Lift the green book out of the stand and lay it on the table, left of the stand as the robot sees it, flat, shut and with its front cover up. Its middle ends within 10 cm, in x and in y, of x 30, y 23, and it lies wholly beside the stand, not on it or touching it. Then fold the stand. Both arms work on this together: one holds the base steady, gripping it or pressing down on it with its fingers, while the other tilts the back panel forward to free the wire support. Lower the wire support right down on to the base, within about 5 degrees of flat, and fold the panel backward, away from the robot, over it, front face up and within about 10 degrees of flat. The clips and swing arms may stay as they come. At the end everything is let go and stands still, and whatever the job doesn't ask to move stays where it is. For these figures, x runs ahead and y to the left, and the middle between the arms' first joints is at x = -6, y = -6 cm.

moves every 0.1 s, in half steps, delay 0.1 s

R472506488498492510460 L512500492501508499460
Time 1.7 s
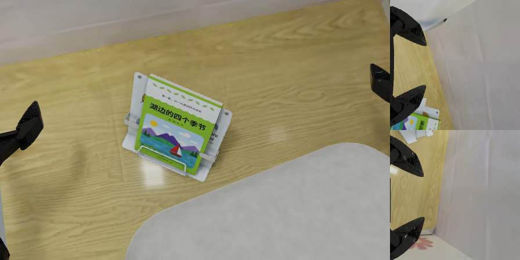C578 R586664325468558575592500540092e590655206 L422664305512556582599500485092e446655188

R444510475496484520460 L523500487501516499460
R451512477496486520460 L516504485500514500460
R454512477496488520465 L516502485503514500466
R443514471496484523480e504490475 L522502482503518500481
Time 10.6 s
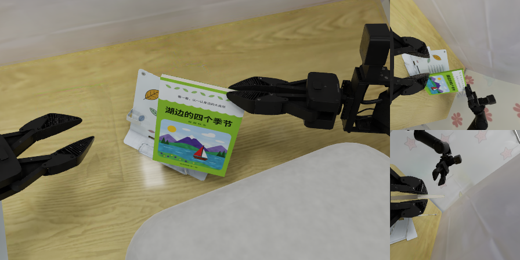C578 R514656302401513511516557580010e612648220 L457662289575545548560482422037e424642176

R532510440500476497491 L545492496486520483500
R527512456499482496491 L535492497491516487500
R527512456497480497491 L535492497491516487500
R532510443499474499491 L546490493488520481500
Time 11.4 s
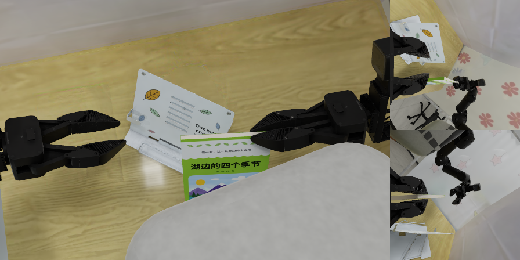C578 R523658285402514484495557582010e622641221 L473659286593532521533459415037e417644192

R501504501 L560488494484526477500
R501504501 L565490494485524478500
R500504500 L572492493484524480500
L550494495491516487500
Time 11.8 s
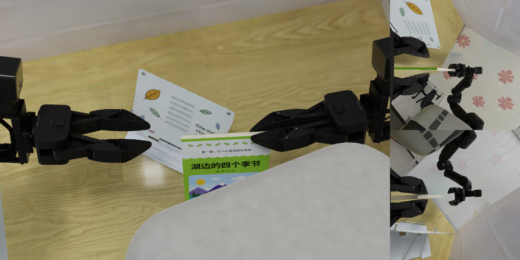C578 R523658285402514484495557582010e622641220 L485657285598519501511445417037e416646203

L544500497497506494500
L547502497
L551500496
L538500497
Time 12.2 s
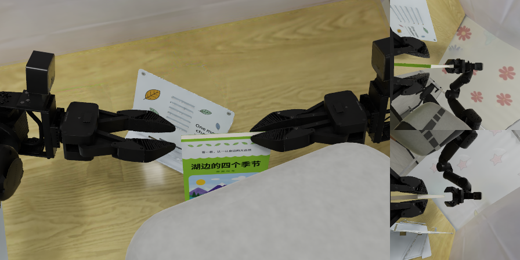C578 R523658285402514484495557582010e622641220 L495658284599515496505442418037e420649207

L531500498
L526500498
L523498498
L518498499
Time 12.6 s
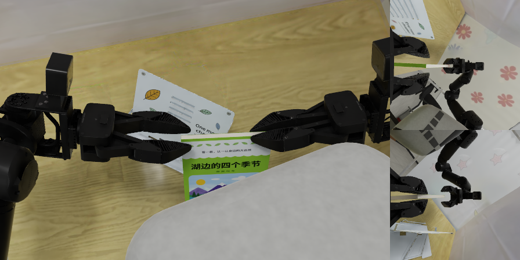C578 R523658285402514485495557582010e622641220 L500658284599515496505443418037e422650207

L517498501
L516498499
L513498499
L513498499
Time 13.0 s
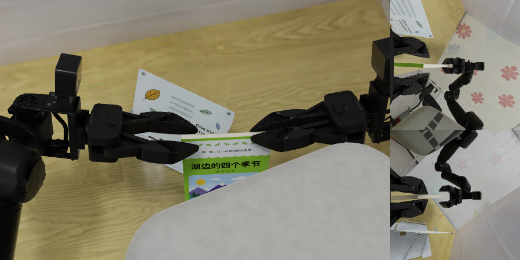C578 R523658285402514485495557582010e622641220 L503659284599515496505443418037e424651208

L514498501
L510496499
L506496500
hold
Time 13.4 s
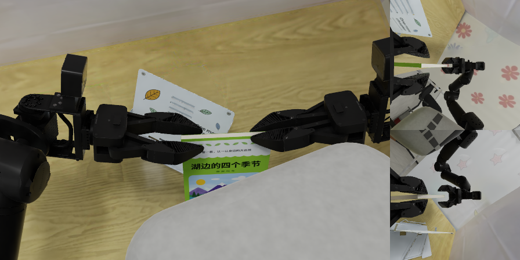C578 R523658285402514485495557582010e622641220 L505659283599515496505443418037e425652208

hold
hold
L501498501499502499464
L501498501500502500464
L500500500500500500474
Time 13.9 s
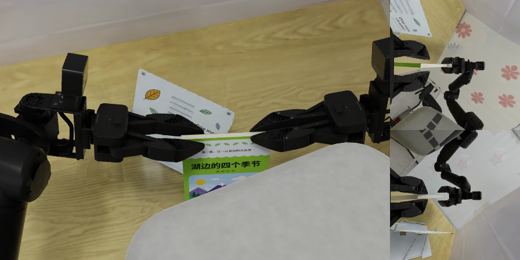C578 R523658285402514485495557582010e622641220 L505659284599514495504442418018e425652208

L499500499500500500492
L500500500500500500492
L500500500500500500492
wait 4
R501500501500500500527
R501500501500500500527
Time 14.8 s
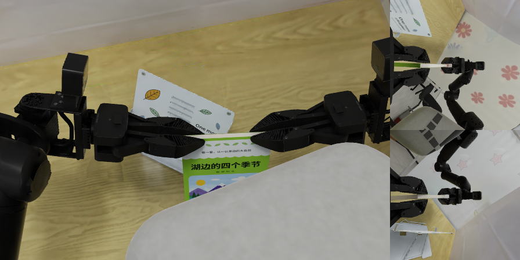C578 R523658285402514485495557582011e622641220 L505659284599514495505443418010e425652208

R501500501500500500523
R500500500500500500509
hold
hold
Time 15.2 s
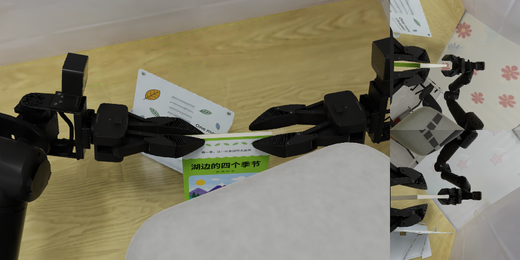C578 R523658285402514485495557582035e622641220 L505659284599514495505443418010e425652208

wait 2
R515498502
R530496505
R552496509 L484500501496490493492
R568494511 L470500503491480487492
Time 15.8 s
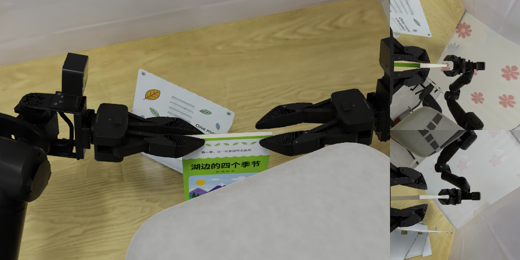C578 R527657285402513484495557582035e623640220 L504659284599514496505442419010e425652207

R566496512 L467504503489478488492
R532520511509514495500 L460504504488476487492
R502544511519526491500 L453502505486470483492
R490556507520530492500 L445504508485466481492
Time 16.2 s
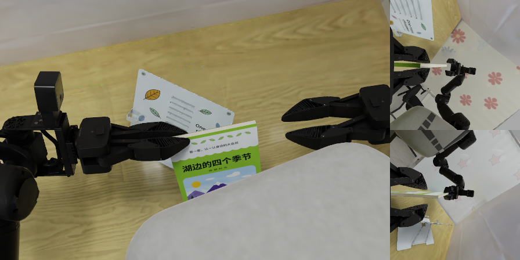C578 R536659289402516492501552585035e626637215 L498659284599504511511435425010e430653197

R491556508521530494500 L445506508485466481492
R491556508521530494500 L442506508488466481492
R490556507520530492500 L443506506488468481492
R488556505519528494500e439510428 L442508508487466480492
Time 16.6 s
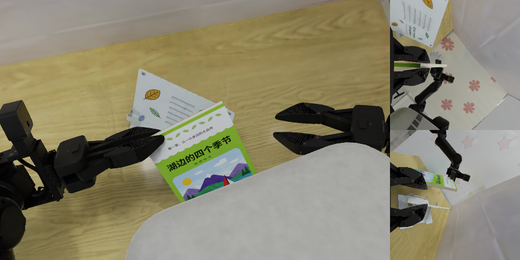C578 R535669292404521517523536590035e618639200 L487659285594493533518427434010e438653186

R487556504520528495500e433510434 L440508509488466478492e530490456
R488556508520530495500 L439508508488466478492e521486458
R488558505519530494500 L438512506488468481492
R490558507519530494500 L438512506489468480492
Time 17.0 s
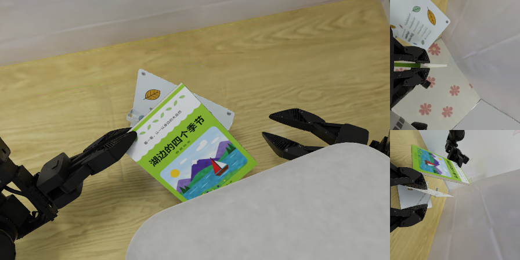C578 R533680295411521540544519588035e606641188 L475660287582483555520419445010e445651178

R488558505519530494500e464500476 L437510509491466478492
R487560507519530494500e475502488 L437512509491466478492e521486470
R486562502520526492500 L436512508491466478492e512484469
R489540500510514496500 L439522502489470480492
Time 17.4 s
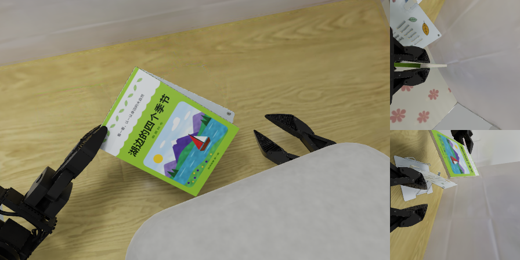C578 R532690298423516562563502578035e598641183 L462661290563476573519413455010e453650173

R493516498e524498511 L439518505492468480492
Re546492517 L437516509494466479492
R496502496 L436516508494466479492e512486478
R497500497 L440522506492468480492e500482473
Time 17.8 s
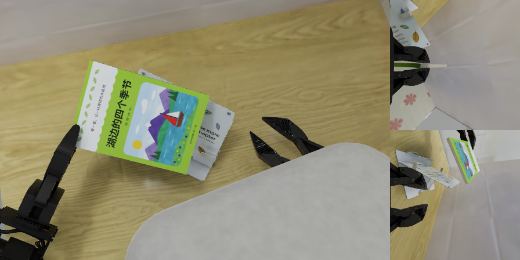C578 R531693298426516565566500575035e599642184 L449664291541472587515408463010e459648170

R500500500 L445526505492470480492
Re531494512 L447528505492470480492
Re535494514 L446528506491468478492e502486482
R497500497 L449532504491468478492e499486482
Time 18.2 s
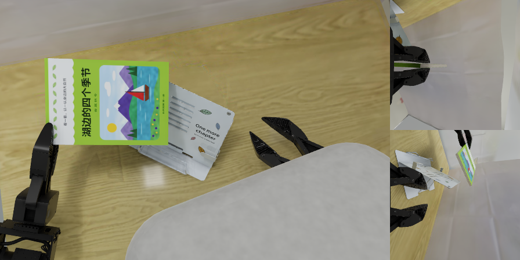C578 R531693298426516565566500575035e601642185 L436669293515472595510405471010e460646167

L455534504491470481492
L457538504489470480492
L455538504489470480492e502494493
L460544501488470481492e499494493
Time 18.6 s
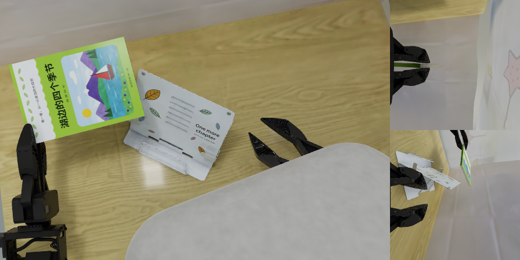C578 R531694297425516565566500576035e603641186 L424676294488479597502402479010e461644164

Re517496509 L465548500486472483492
Re517496509 L472552499484474482492
L470554497481472482492e501500501
L479558495476476486492e497500500
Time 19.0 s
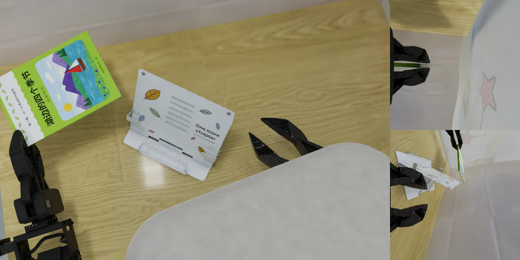C578 R531693297425516565566500576035e605641187 L415687293465493593492401490010e463644164

L489564494475482488492
L494538497485490492492
L499534496485494495492e482500501
L499542493480494496492e470500497
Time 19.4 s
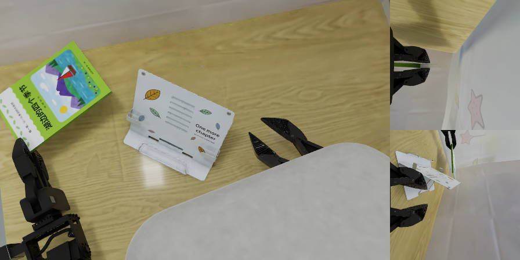C578 R531693297426516565566500575035e605641187 L411698291454511588485401504010e463644164

L505542493482498498492
L507528499489498497492
L501522499493500498492
L503520500494500500492e460500501
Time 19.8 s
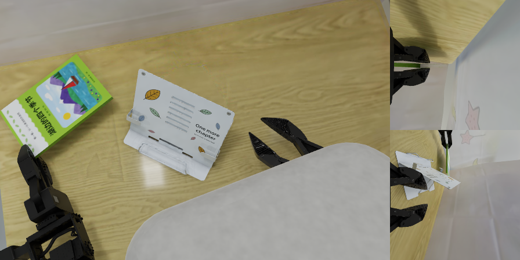C578 R531693297426516565566500575035e605641187 L411706289451522585483403515010e460644164

L501520499494500500492e450500502
L508512506
L507508505497502500492
L501508501e466500504
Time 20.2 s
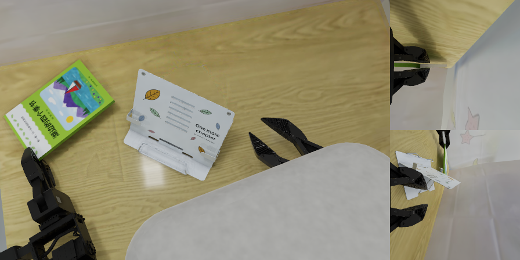C578 R531693297426516565566500575035e605641187 L412710288451525584482403519010e454644165

L500506503499502501492e456498505
L505504509499504501492
L505506506
L503504503497500500492e473500506
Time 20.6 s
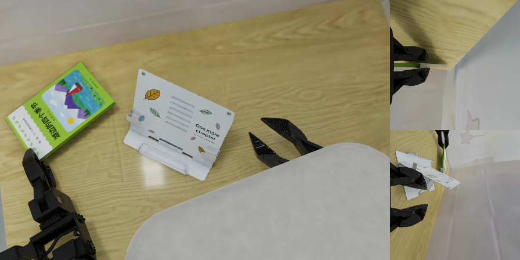C578 R531693297426516565566500575035e605641187 L411712288451527583482404520010e449644165

Le474498505
hold
L503502500
L503502500
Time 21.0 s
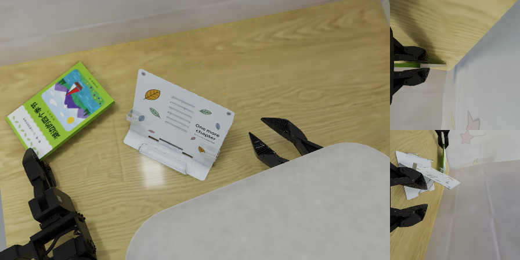C578 R531693297426516565566500575035e605641187 L411712288451527583482404521010e446644166

L504502502
L503502500
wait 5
L501494504492510512540
L501486507486518526540
L497474508486518532540
L498472513486518532540
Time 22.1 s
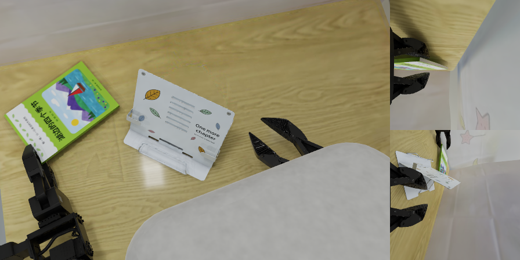C578 R531693297426516565566500575035e605641187 L412711289455528585495404529040e442643166

L502476517487520533529
L502480520487520533519
L501492516487520533507
L498496513490520534500
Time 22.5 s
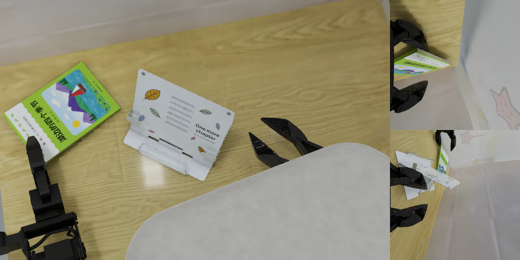C578 R531693297426516565566500575035e605641187 L414709292461528588521410538075e435641167

L496500504490518534500
L496500498489518535500
L496502496490520534500
L497504494490520534500
